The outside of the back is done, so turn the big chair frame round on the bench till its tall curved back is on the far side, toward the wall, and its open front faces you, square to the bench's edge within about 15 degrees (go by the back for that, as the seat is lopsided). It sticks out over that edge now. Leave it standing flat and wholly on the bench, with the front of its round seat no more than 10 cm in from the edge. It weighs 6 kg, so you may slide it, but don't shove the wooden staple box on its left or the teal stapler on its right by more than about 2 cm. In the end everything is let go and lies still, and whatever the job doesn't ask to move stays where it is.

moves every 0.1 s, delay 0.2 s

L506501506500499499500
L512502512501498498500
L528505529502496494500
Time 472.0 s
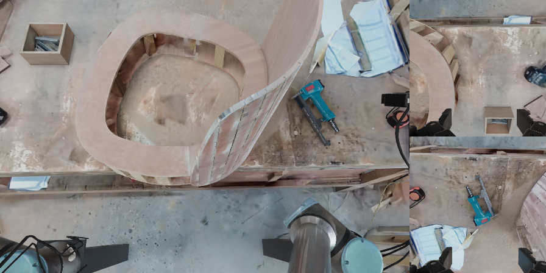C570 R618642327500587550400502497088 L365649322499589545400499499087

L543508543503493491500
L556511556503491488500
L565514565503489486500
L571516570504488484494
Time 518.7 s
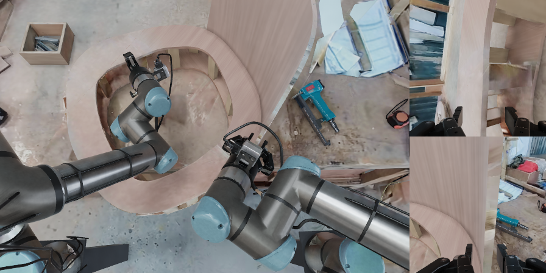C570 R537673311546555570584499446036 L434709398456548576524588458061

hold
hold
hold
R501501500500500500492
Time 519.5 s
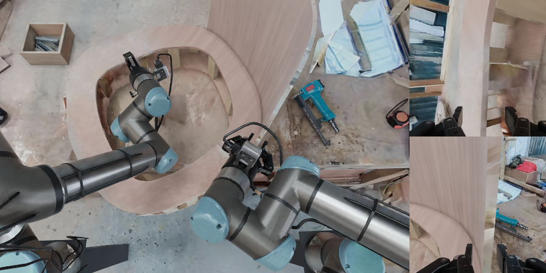C570 R537673311546554570584500445033 L434709398456548576524588458061

R502500500500500500493
R502500500500500500491
R501500500500500500491
R501500500500500500493
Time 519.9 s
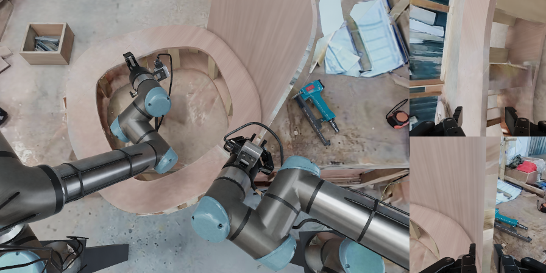C570 R538673311546554570584500445025 L434709398456548576524588458061

R500500500500500500495
R500500500500500500494
R500499500500500500495
R500499500500500500495
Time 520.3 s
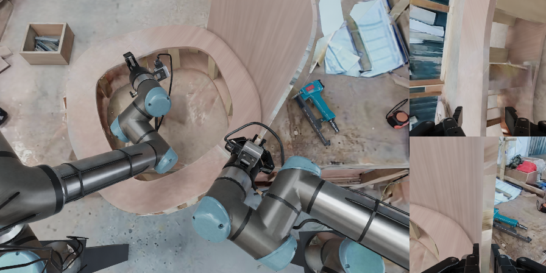C570 R538673311546554570584500445019 L434709398456548576524588458061

hold
R500500500500500500494
R500499500500500500494
R500499500500500500487
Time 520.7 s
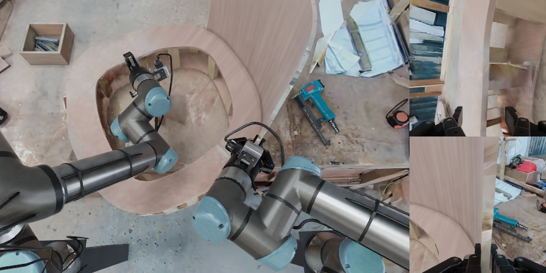C570 R538673311546554570584500445014 L434709398456548576524588458061

R500499500500500500488
R500499500500500500488
R500498500
R499497500
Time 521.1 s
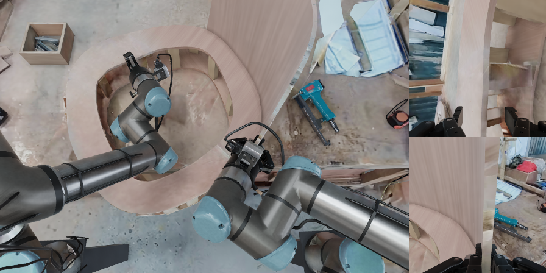C570 R538673311546554570584500445012 L434709398456548576524588458061

R499496501
R499495501
R499495501
R499494502501500501490
R499493502
R499492502
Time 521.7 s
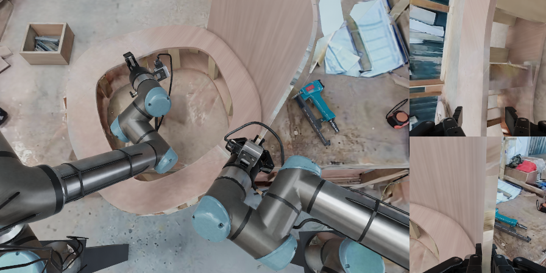C570 R538673311546555570584499445012 L434709398456548576524588458061

R499491502
R499491502503500501490
R499490503
R498489503
R498488503
R498488503
R497487504501500500490
R497486504
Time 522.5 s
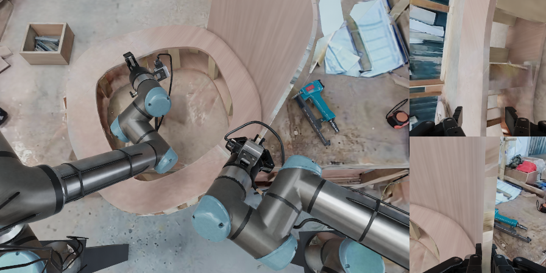C570 R538672311546555570584499445012 L434709398456548576524588458061

R497485505
R497486505
R497486505
R497487504501500500490
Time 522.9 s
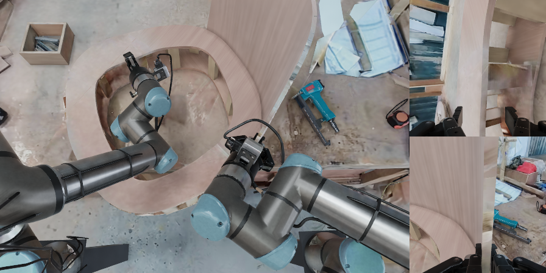C570 R537671311546554570584499445012 L434709398456548576524588458061

R497488504
R497490503
R498491503
R498492503
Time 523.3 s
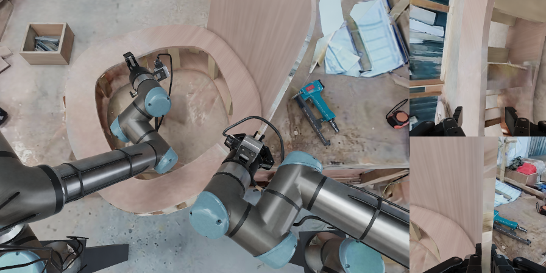C570 R537669312547555570584499445012 L434709398456548576524588458061

R499493502
R499493502
R499494502
R499494502
R499494502
R499494502
R499494502
R499494502
R499494502
R499494502
R499494502 L498500499
R499494503 L497500499
R500494504 L495500498500501500500
R501494505 L494500498500502500500
R503494506 L494499498
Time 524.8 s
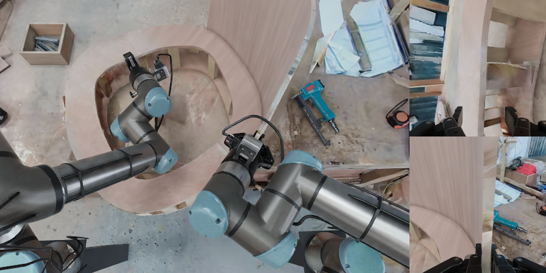C570 R537668312547555570584498445012 L433709398456548576524588458061

R504494507501499501490 L494499498
R505494507 L495499498500502500500
R506494508 L495499498
R507494508501498500490 L495499498
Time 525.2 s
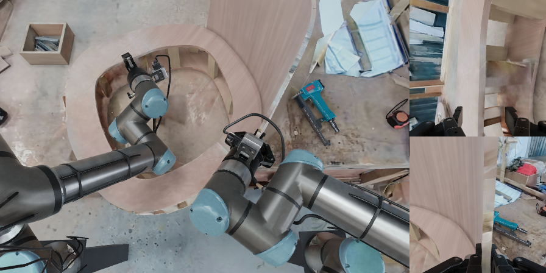C570 R537668313547555570584498445012 L432709397457548576524588458061

R507494509 L495499498500502500500
R508494509 L495499498
R508494509502498501490 L495499498
R508494509 L495499498500502500500
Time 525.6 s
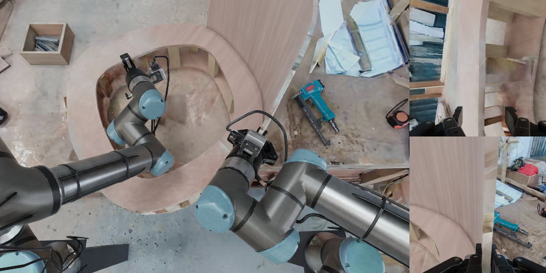C570 R539668315546555570584498447012 L431709397458548577523588458061

R508494509502498501490 L495499498
R507494509 L495499498
R507494509502498501490 L495499498
R507494510 L495499497500502500500
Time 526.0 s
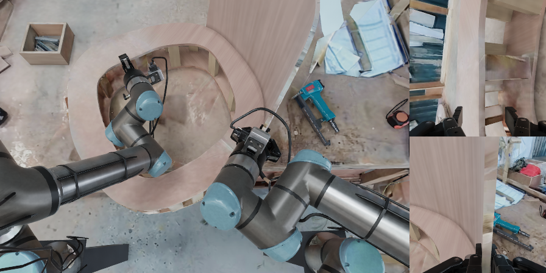C570 R541668317545555571585498448012 L430709397459548578522588457061

R508494510501498501490 L495499497
R508494510 L495499497
R508494509501498500490 L495499497
R508494509 L495499498500502500500
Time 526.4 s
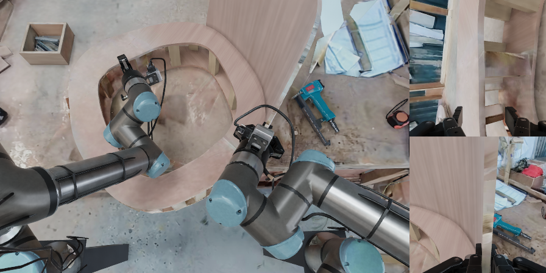C570 R543668319543555571586498449012 L429709396460548578522588457061

R507494509502498500490 L495499498
R507494509 L495499498
R507494509502498501490 L495499497
R507494509 L497499498
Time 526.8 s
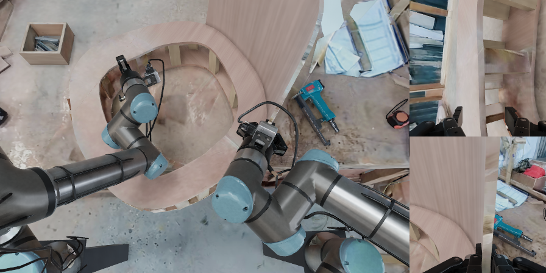C570 R544668321543555572587497451012 L428709395461548578521588457061

R508494509 L499499499
R508494510502498501490
R508494510 L501499500500499500500
R508493510 L502499500
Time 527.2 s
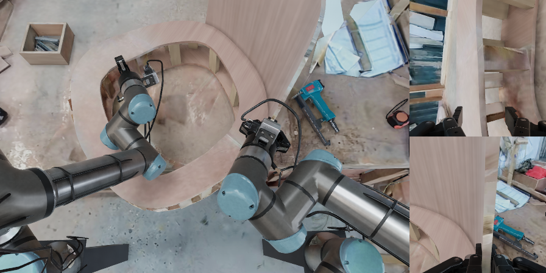C570 R546668322541555573588498452012 L427709395461548579521588457061

R507493509502498501490 L502499500
R507493509 L503498500500498499500
R507493509 L503498501
R506493507 L503498501
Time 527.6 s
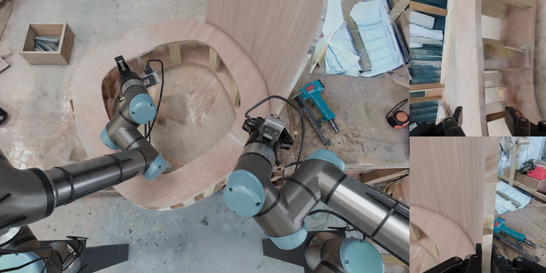C570 R548668325540555573588498453012 L427709395461548578521588457061

R505494507501499501490 L503498501
R505494506 L503498501500499500500
R505494506501499500490 L503498500
R504494505 L502498500
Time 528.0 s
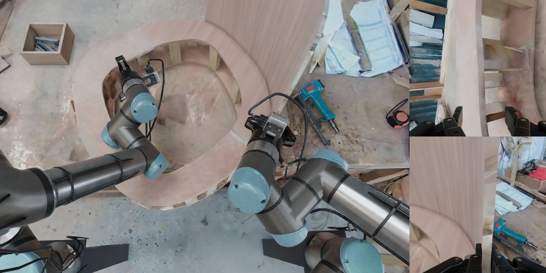C570 R549668326539555574589498454012 L427709395460549578522587457061

R503494505 L502499500
R503493505502499501490 L502499500500499500500
R503493505 L502499501
R503494505 L502499501
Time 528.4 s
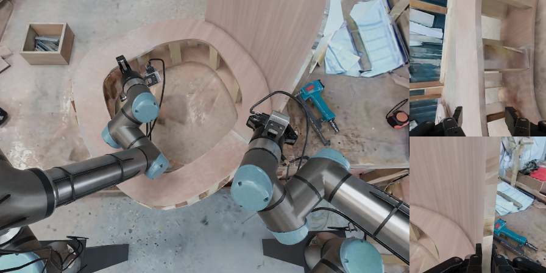C570 R550668327539555574589497455012 L428709395459549577522587457061

R503494504
R503494504
R503494504 L501499500500499500500
R503493504502499501490
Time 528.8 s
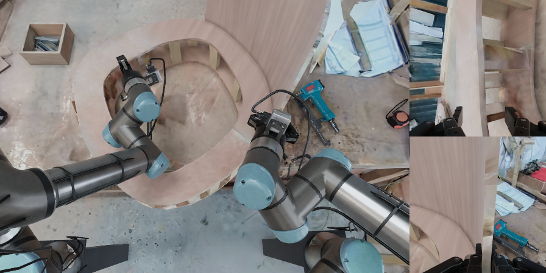C570 R551668328538555574590498456012 L428709395459549577522587457061

R503493504
R502493504
R502493504 L501500500
R502493504
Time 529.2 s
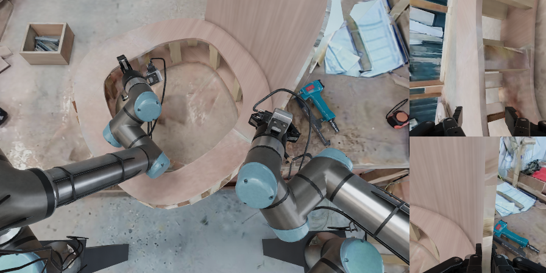C570 R552668329537555574590498456012 L428709395458549577523587457061

R502493504
R502494504 L501500500500499500500
R502494503
R502494503
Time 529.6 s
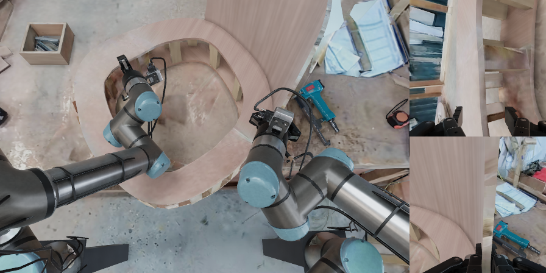C570 R552668329537555575590498457012 L429709395458549577523587457061

R501494502
R501494502
R500494501
R500494501
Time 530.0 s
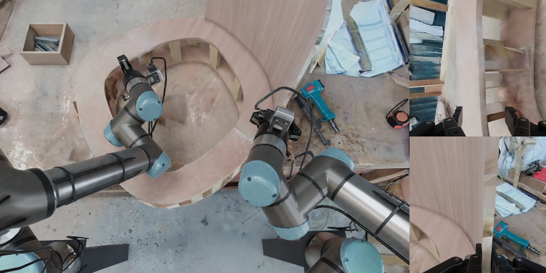C570 R553668330537555575590498457012 L429709395458549576523587457061

R500494501
R500494501
R500494501
R500494501
R500494501
R500494501
R500494501
R500494501
R500494501
R501494502
R502494503502499500490
R502494504 L500500500
R503494505 L501500501500499500500
R504493506
R505493508502499501490 L502500501
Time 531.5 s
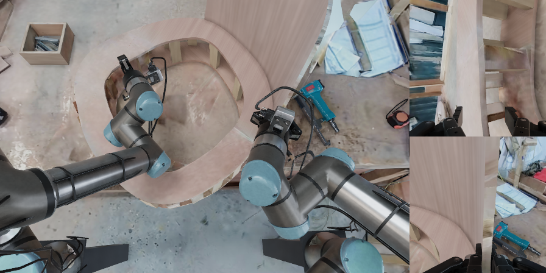C570 R553668330537555575590498457012 L429709395458548576523587457061

R506493509501498501490 L503500501500498500500
R507494510 L503500501
R507494510 L504500501500498500500
R506494510502498501490 L504500501
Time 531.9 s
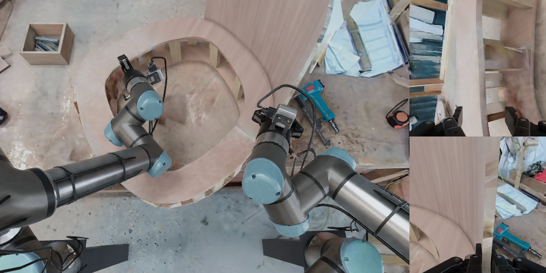C570 R554668332536555575591498458012 L429709395457549576524587457061

R506493510 L504499501501498500500
R506493510 L503499501
R506493510502498501490 L503499501501498500500
R507493510 L503499501
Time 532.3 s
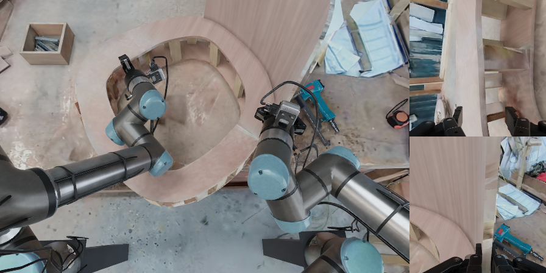C570 R555668334535555576591498460012 L430709395456549575524587458061

R507493510 L503500501500498500500
R507493510502498500490 L504500502
R507493510 L503500501500498500500
R506493510502498500490 L503500501
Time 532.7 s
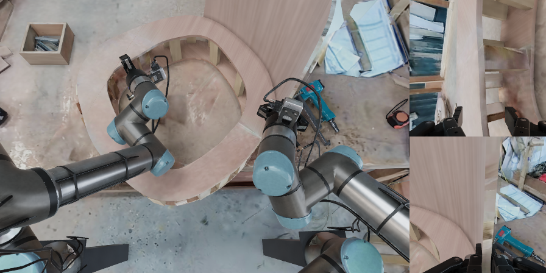C570 R557668336533555576592498461012 L430709396454548575525588459061

R506493510 L503500501500498500500
R506493511502498501490 L503500501
R506493511 L503500501500498500500
R507493511 L503500501
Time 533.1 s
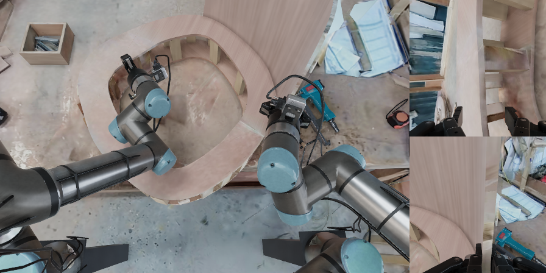C570 R559667338532555577593498463012 L431709396453548574526588459061

R506494511502498501490 L503500501500498500500
R506494511 L502500501
R506494511 L502500501500498500500
R506493511502498500490 L502500501
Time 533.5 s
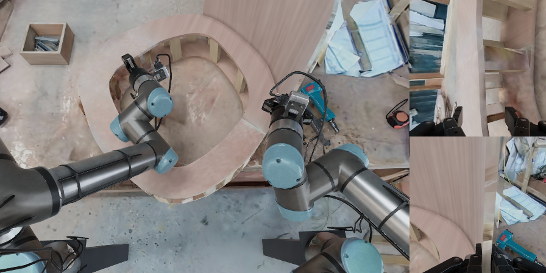C570 R560667340531555578593498464012 L432709396452548573526588460061

R506493511 L503500501500498500500
R506493511502498500490 L503500501
R506493511 L503500501500498500500
R506493511502498501490 L502500501
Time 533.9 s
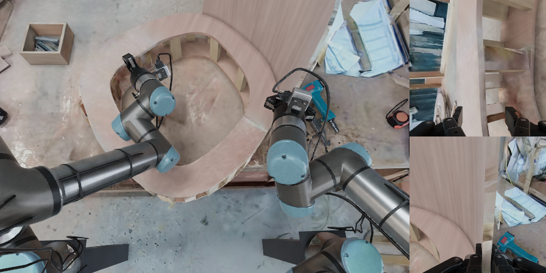C570 R562667343530555578594498466012 L433709396451548573527588460061

R506494511 L502500501500498500500
R506494511502498501490 L502500501
R506493511 L502500501500498500500
R506493511502498500490 L503500501
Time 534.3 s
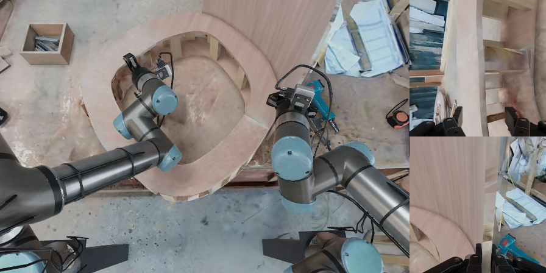C570 R563667345529555579594498467012 L433709397450548572528588461061

R506493511 L503500501500498500500
R506493511502498500490 L503500501
R506493511 L502500501500498500500
R505493511502498501490 L502500501
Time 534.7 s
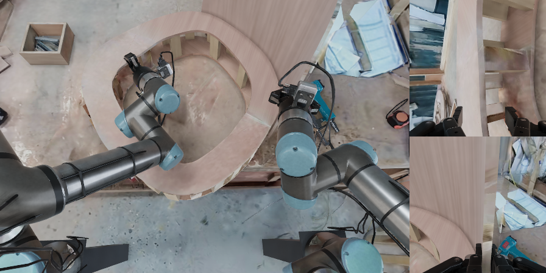C570 R564667347527555579595498469012 L434709397448548571528588461061

R505493511 L502500501500498500500
R505493510502498501490 L502500501
R505493510 L502500501
R504492509 L502500501500499500500
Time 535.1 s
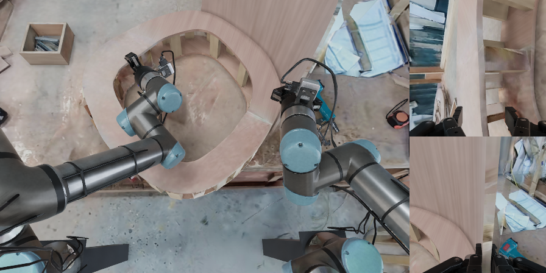C570 R566667349526555579595498470012 L435709397447548570529588462061

R504492508
R503492507502499500490
R502492506
R502494504
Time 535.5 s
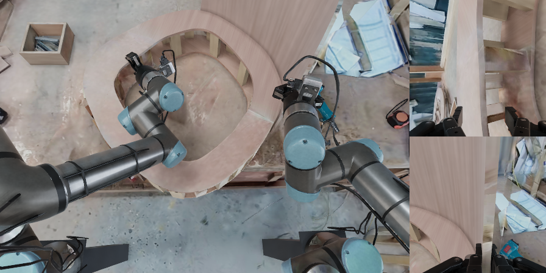C570 R567667351525555580596498471012 L435709397446548569529588462061

R502495503
R502496502503500501490
R503498501503500501490
R503499500503500502490
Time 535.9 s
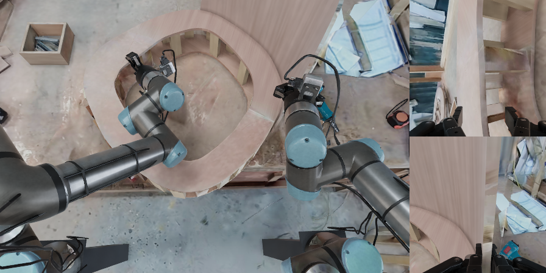C570 R567667352525555580596498472012 L435709397446548569529588462061

R503499500503500502490
R502499500
R501497500
R501497500
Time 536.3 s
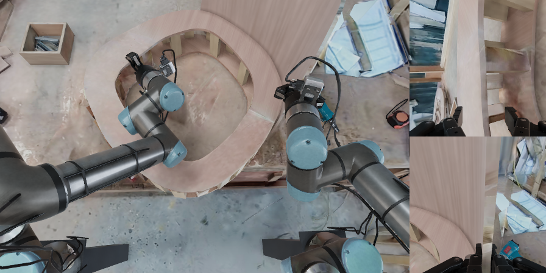C570 R568669352524555580596499472012 L435709397446548570529588462061

R501496500
R501497500
R501498500
R502499500
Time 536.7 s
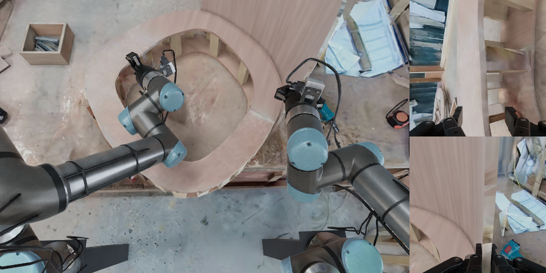C570 R568669352524554581596500472012 L435709397446548569529588462061

R502500499
R502500499
R502501499
R502502499499500500490
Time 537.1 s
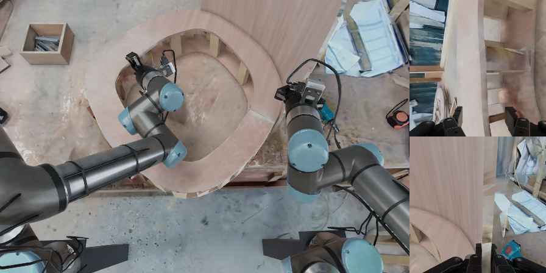C570 R568669352523554581596500472012 L435709397446548569529588462061

R502503499
R503504499
R503504499499501500514
R503504499499501499507
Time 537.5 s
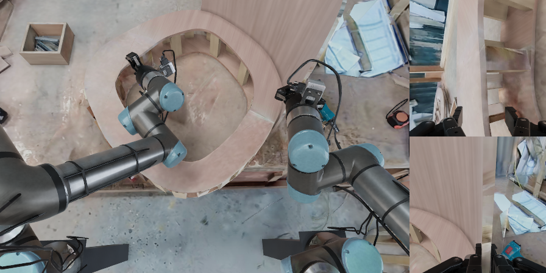C570 R568669351523553581596501473012 L435709397446548569529588462061

R503504499499501499520
R503504499499501499520
R501503500499500500527
R500503500499500500523
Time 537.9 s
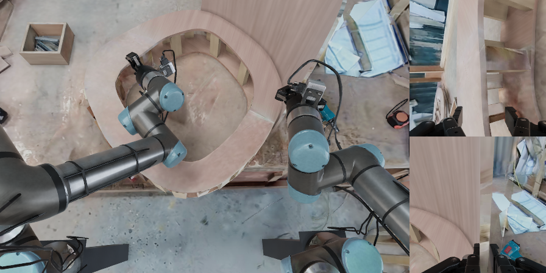C570 R569669351523554581596500472017 L435709397446548569529588462061

R500502500499500500515
R500502500499500500512
hold
hold
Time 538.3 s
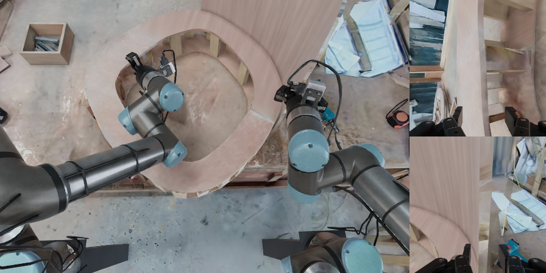C570 R569670351524554581596500472042 L435709397446548569529588462061

hold
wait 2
R498496497 L496503505500499500493
R497494493 L492506510500499500493
R495489485501500500513 L487510516500499500484
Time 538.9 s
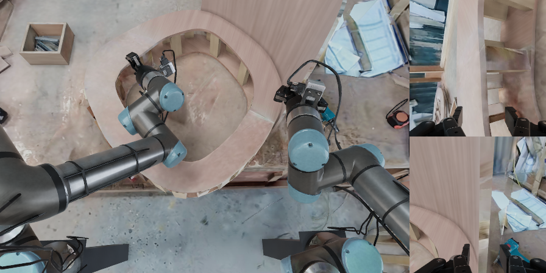C570 R569671351524555580596500472044 L435709397446548569529588462061

R494485479501500500513 L483514520499499500484
R493483476501500500517 L481516522499499500484
R493484475500500500517 L480518523499500500486
R494487479500500500508 L483516520500500500493
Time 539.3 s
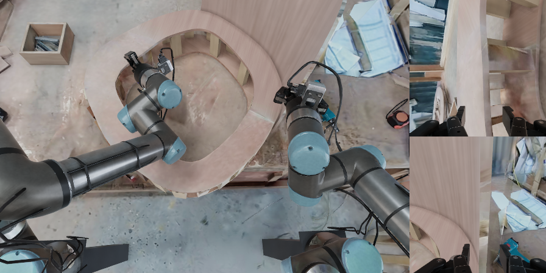C570 R568668349524554580596500472049 L433710401446548569530588462051

R496489483 L486513516500500500495
R497492489 L491509511500500500493
R498495493 L495506507500500500494
R499497496 L498504504500500500491
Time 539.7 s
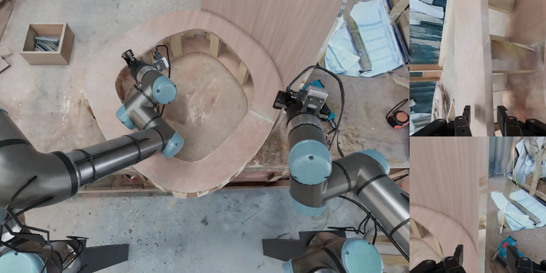C570 R567665344524555580596500472061 L429714405446548569530588462040

R499499498 L499503502500500500490
L500502501500500500492
L500502500499500500494
L500502500499500500493
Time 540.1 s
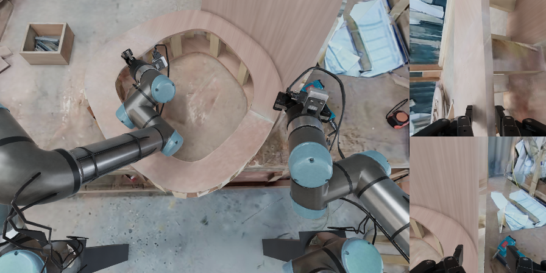C570 R567664342524554580596500472061 L428715407446548569530588462033

L500501500499500500494
L500501500500500500490
L500501500500500500490
L500501499500500500484
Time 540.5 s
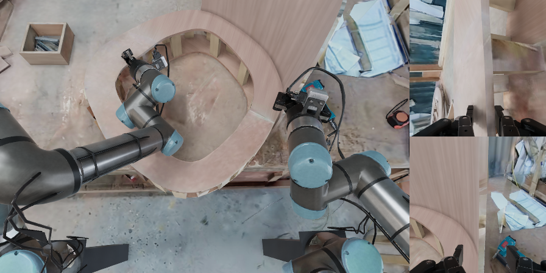C570 R566664342524554581596500472061 L428715407446548569530588462031

L500501499500500500484
L500501499500500500468
L500501499500500500468
L500500499500500500468
